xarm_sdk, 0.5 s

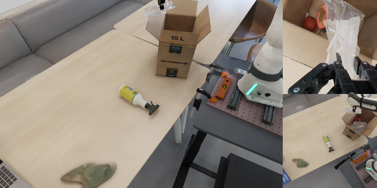R 585 -104 402, -17 -15 -97, -69 73 1, 22. Camera 161 834 848, 33 -57 -75, -86 -51 1
arm.set_servo_cartesian([584.7, -104.2, 402.2, 179.6, -13.2, -136.6])
arm.set_gripper_position(221)

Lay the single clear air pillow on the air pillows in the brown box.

arm.set_servo_cartesian([500.4, -126.3, 365.0, 180.4, -13.3, -135.6])
arm.set_gripper_position(0)
